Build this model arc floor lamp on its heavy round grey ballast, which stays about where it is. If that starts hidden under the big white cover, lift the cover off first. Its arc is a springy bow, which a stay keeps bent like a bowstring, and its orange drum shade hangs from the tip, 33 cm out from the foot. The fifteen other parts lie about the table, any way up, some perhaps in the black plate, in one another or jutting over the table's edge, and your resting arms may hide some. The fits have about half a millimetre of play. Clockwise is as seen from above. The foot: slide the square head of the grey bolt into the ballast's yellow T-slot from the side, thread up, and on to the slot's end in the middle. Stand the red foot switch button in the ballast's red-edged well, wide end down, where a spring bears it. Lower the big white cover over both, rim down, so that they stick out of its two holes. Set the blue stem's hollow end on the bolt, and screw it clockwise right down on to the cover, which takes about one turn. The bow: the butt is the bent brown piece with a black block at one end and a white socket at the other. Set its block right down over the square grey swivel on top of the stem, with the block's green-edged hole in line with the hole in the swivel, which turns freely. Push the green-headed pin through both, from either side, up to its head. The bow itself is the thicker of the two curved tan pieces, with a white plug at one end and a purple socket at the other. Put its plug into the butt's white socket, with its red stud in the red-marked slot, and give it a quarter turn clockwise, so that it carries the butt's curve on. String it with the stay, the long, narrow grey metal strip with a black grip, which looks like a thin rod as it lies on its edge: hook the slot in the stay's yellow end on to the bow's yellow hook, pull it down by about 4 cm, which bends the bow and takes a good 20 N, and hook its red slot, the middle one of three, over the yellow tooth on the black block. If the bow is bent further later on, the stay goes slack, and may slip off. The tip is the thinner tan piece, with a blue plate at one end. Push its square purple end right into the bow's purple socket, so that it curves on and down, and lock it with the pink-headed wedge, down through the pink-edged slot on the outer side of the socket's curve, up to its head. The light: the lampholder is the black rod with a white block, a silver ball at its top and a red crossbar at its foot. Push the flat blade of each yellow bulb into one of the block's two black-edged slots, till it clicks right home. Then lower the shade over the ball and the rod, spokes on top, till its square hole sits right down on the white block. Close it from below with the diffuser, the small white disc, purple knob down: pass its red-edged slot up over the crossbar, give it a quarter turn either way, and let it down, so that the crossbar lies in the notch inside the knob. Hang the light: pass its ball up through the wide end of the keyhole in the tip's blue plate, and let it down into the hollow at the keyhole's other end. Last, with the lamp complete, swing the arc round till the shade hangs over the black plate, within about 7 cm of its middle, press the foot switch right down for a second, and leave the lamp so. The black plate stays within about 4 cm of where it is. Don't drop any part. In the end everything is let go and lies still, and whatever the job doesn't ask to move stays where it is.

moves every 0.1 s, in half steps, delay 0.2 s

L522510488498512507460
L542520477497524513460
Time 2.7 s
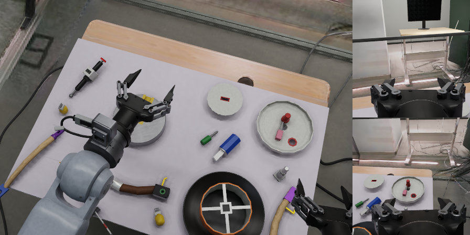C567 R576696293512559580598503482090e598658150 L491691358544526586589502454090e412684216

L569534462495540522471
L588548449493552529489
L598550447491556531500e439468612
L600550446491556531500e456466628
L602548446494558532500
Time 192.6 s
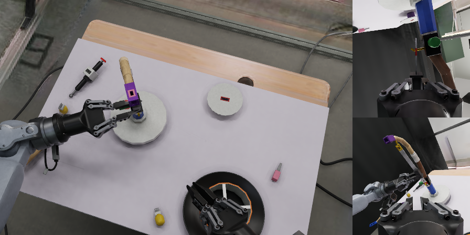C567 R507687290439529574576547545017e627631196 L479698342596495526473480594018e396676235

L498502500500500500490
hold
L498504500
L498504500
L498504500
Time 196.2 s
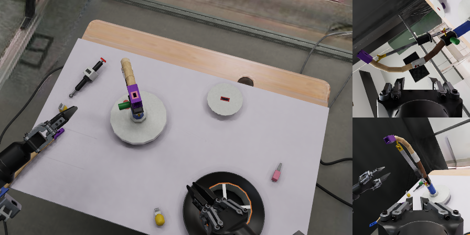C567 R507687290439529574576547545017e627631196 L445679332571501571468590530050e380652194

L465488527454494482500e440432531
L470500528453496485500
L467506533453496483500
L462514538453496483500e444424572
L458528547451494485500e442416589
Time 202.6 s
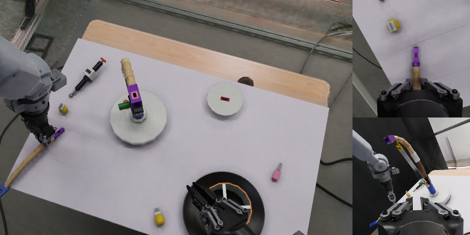C567 R507687290439529574576547545017e627631196 L409744331483597481577501436015e428586311

L497502497
L497502497
L497502497
L497500497
L497500497
L497502497
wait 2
L498476499
L498452499
L498434500502508501490
L500430498502516501490e529432485
L502436493506532501490e539428482
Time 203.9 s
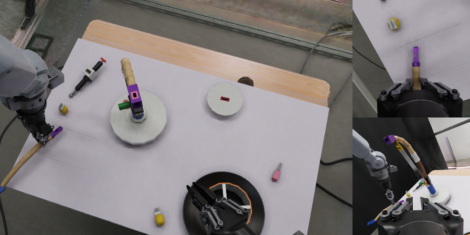C567 R507687290439529574576547545017e627631196 L408737331482597482575502434015e429579309

L499442494511548501490
L503448481510556500490
L508450482512562499490
L512446483516564498490
L516444482516564496490e489430455
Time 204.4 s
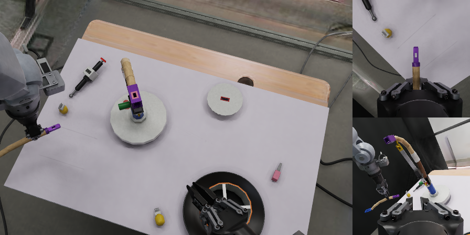C567 R507687290439529574576547545017e627631196 L409722330479598502539510408015e433562302

L520438483515562494490e479432448
L526434487516562490490
L530428488516562488490
L531424490516560488490
L533420494517558487490
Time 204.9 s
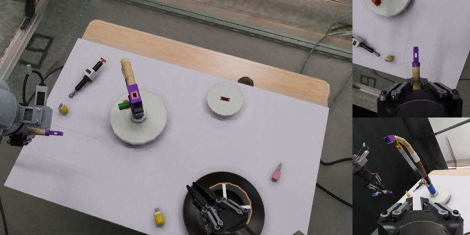C567 R507687290439529574576547545017e627631196 L417705328498596528475526407015e431544289

L536420495519558485490e462448429
L540418496521556485490e449454426
L545418497522554482490
L548420494525556484490
L548424492527556485490
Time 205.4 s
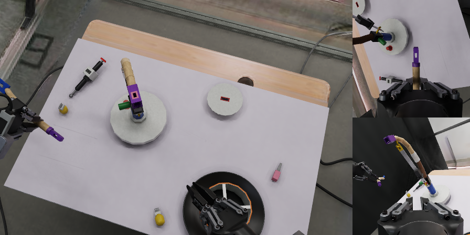C567 R507687290439529574576547545017e627631196 L430684326530588537435547440015e423533273

L549428488529556485490
L549432488534554486490e432496441
L545440489536554489490e434502448
L548444486536554489490
L543454483537554493490
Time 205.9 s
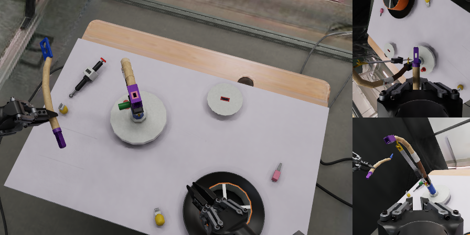C567 R507687290439529574576547545017e627631196 L442669321558574536424564490015e413530261

L541460482538556497490
L540466480537556499490
L541468482537556499490
L540474480535558502490e478510493
L538478478534558504490e483508496
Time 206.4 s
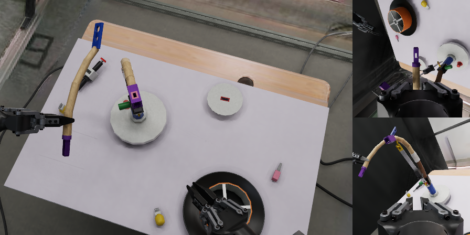C567 R507687290439529574576547545017e627631196 L453659314576562522437560549015e405532257

L538478480534558506490
L536480481535560508490
L536484479531562509490
L536486481530560511490
L535490483530560513490
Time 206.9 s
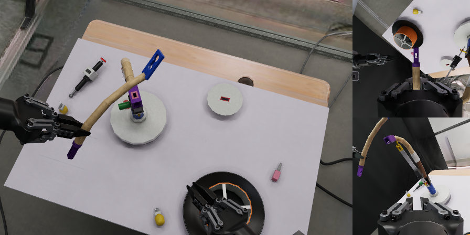C567 R507687290439529574576547545017e627631196 L462655307577564497474536589015e404533257

L536490481530562513490e516494504
L537492483528562514490e512496505
L540488486528562512490
L538490487527562516490
L538492487525562517490e525494508
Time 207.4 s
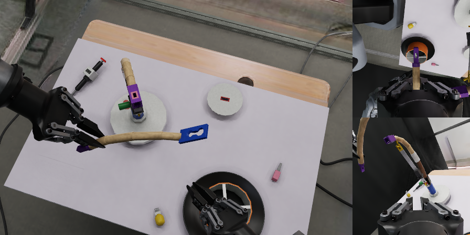C567 R507687290439529574576547545017e627631196 L471654301560576475525512596015e410530259

L540494486527564516490e515498509
L543490489526562514490
L543490489527562516490
L541492492529562518490e535488502
L542492494529558518490e521494501
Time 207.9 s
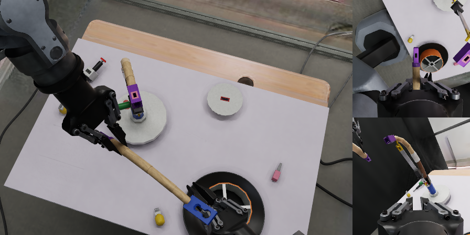C567 R507687290439529574576547545017e627631196 L479653298529591469572500569015e419527260

L543492491528556514490
L531498501523544511490
L522502507516534508490e506506517
L511508520510522506490e486518534
L510510524507514502490
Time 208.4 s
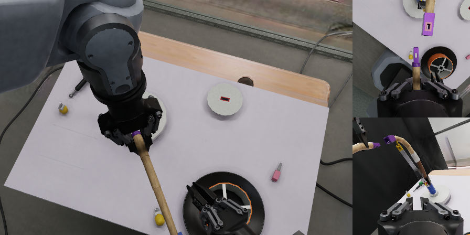C567 R507687290439529574576547545017e627631196 L486652299505599484595501532015e427525261

L504506517504506501490
L505500505e494506510
L503498503e491506506
L503498503
hold
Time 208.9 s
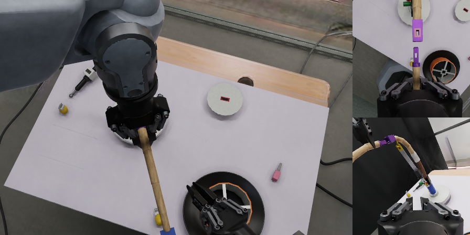C567 R507687290439529574576547545017e627631196 L487654301503599486597501526015e426528265

hold
hold
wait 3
L501500504
L499500506500500502490
L498500509501498504490
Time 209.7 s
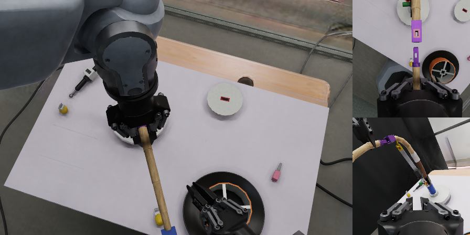C567 R507687290439529574576547545017e627631196 L487653302503599487597501526015e425528266

L500500510e495508512
L500500510e487512514
L502502508
L499502506
L498500509
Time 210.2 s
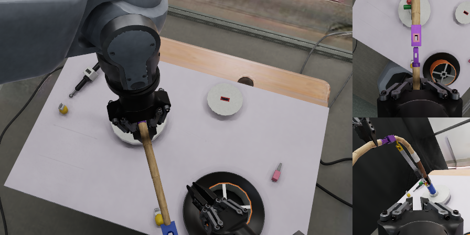C567 R507687290439529574576547545017e627631196 L487653304501599487596502526015e424529268

L496500509
L496502509e486510512
L494504510e485512514
L497504511
L496502509
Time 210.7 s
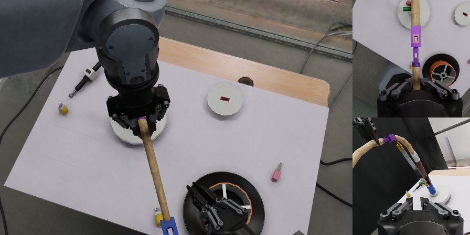C567 R507687290439529574576547545017e627631196 L487653306502599487597502526015e423530269

L495502505
L497502503
L497502503
L497502503
L497502503
L497502503
L497502503
L497502503
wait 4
L498498500
L498494500496500499490
L500490500494500499490
L504490501493498498490
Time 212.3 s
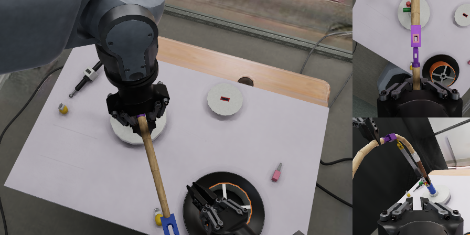C567 R507687290439529574576547545017e627631196 L486653306501599486597503526015e422532271

L505490497493500498490e479516515
L505490497493500496490e477518516
L508492500
L506494501
L506496501
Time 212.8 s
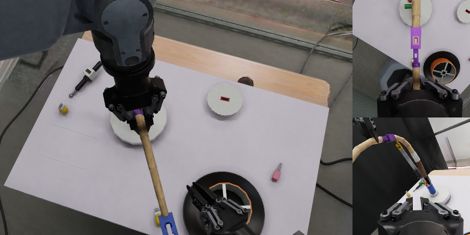C567 R507687290439529574576547545017e627631196 L486652307502598481596503527015e420534274

L507498502
L506498501e492508508
L504498499e489510507
L503498497
L501496498
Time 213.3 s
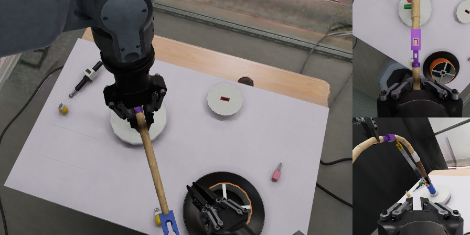C567 R507687290439529574576547545017e627631196 L486652308503598481596503527015e419535274

L501494498
L503494497
L506492499
L508492500
L510492500
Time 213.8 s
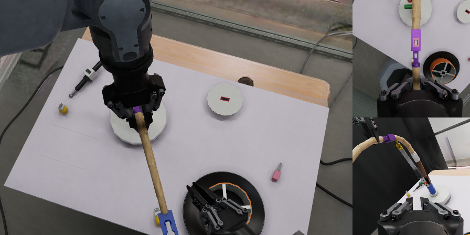C567 R507687290439529574576547545017e627631196 L485652308503598480596503527015e418536275

L511494501
L509496504
L506496507
L502496508
L500496508
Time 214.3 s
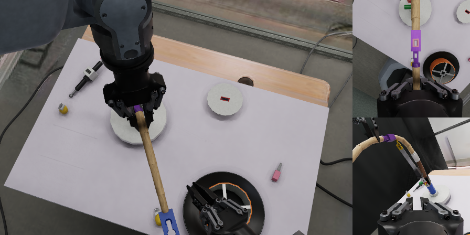C567 R507687290439529574576547545017e627631196 L485652308503598480596503527015e419536275

L501496506
L503496503e493506504
L503496503e493506504
L505496503
L506494501
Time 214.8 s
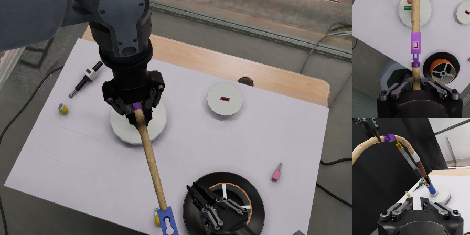C567 R507687290439529574576547545017e627631196 L485652309503598480596503527015e418537276

L506494501
L506494501
L506494501
L506496501
L504496501
L504496501
L504496501
L504496501
L504496499
L504498499
L502498500
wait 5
L500500508
L496502516
L493506522501500498490
L489506523
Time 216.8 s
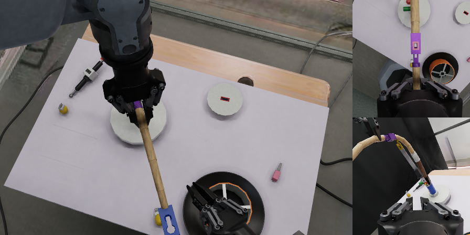C567 R507687290439529574576547545017e627631196 L485651310504598480596502526015e417537276

L490506519
L490506519
L490506519e491514513
L490508519e491514513
L497504505
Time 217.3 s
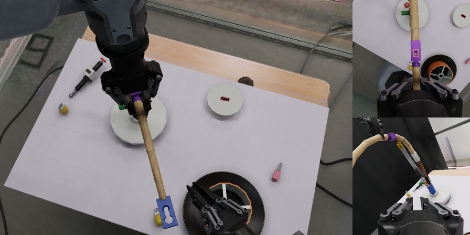C567 R507687290439529574576547545017e627631196 L484652315505598481597501526015e417539278

L497504497
L495504497
L494502499
L494502501
L496504501
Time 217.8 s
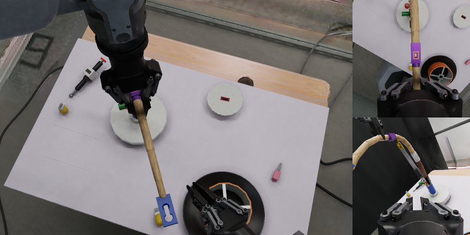C567 R507687290439529574576547545017e627631196 L484652314505598481597500526015e416539279

L496504501
L494502501
L494502501
L494502501
L494502501
L496504501
L496502501
L496502501
L496502501
L516502508500484502490
L537502516500468502490
L547502523502464500490
L546502526500462500490
L544502528500462500490
L541502531500464500490
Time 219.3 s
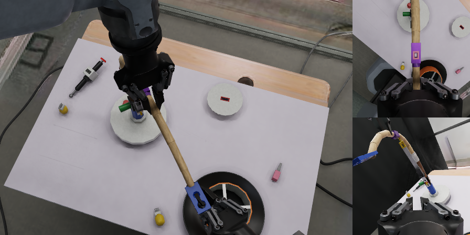C567 R507687290439529574576547545017e627631196 L493652318509598483587501550015e422538280

L539502534500464500490e543494506
L538502538500462502490e545494505
L533502541500462502490
L531502544500462500490
L528502547500462500490
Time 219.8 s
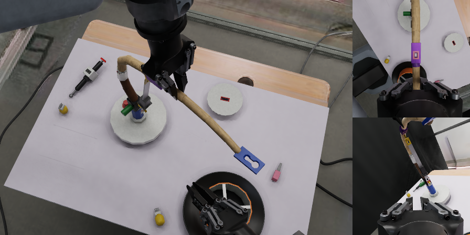C567 R507687290439529574576547545017e627631196 L503652326514598487565501576015e431537282

L526502547502462500490
L520502549502462501490
L518502549500462502490
L515502552500462500490
L513502552500462500490e508520523
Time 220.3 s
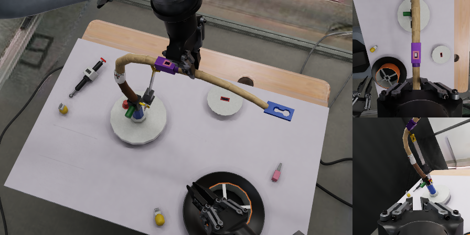C567 R507687290439529574576547545017e627631196 L509652338518598493534500594015e437539285

L507502554500462500490e508520523
L507502554500462500490
L501504553500462500490
L499504554500462500490
L496504534500478500490
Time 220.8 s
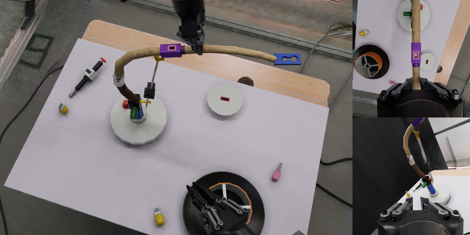C567 R507687290439529574576547545017e627631196 L511652351520598500500500600015e440542289

L497504511e514498499
L498504500e513494495
L496504501
L496504501
L496504499
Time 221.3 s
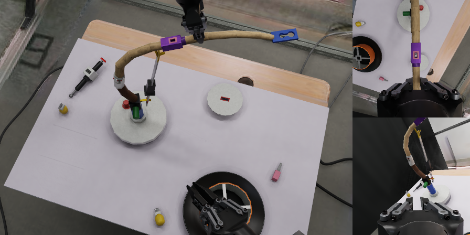C567 R507687290439529574576547545017e627631196 L511652355520598502491500600015e442543290

L496504499
L498502499
hold
L498504499
L498504499
L498504499
L498504499
R509508502504490493533 L498502499499500502519
R520516505507480486533 L498502500499500502519
R534524514507476480524 L498500500500500500516
R537524516508472475508 L503500497500500498505
R539524517510472475500 L501488496e512488489
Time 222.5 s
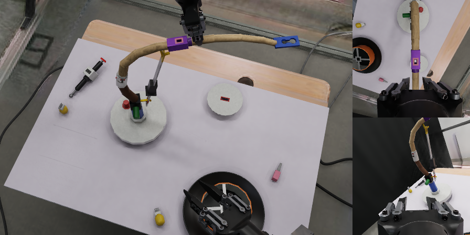C567 R509689290432532566573540556048e628628196 L510652355519598502491500600032e443542289

R540524519511472477500 L501474496e514482482
R540526519509472477500 L496452499
R540524519511472477500 L494436499
R537522518511472477500 L484432502502500491500
R537524518509472477500 L477436499504500483500
